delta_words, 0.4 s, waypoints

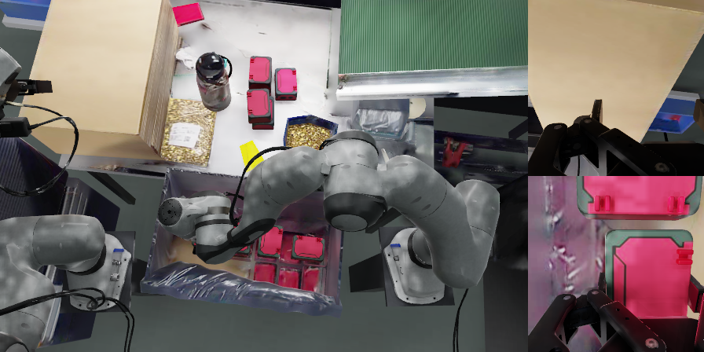R -157 1338 213, 18 98 -2, -11 0 -99, 71. L -542 891 492, -1 88 48, -100 1 -3, 88. Camera 1292, 1 96 30, 100 -1 0

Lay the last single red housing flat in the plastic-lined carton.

R left 2 down 1 tipaway 0 close 40 L open 1
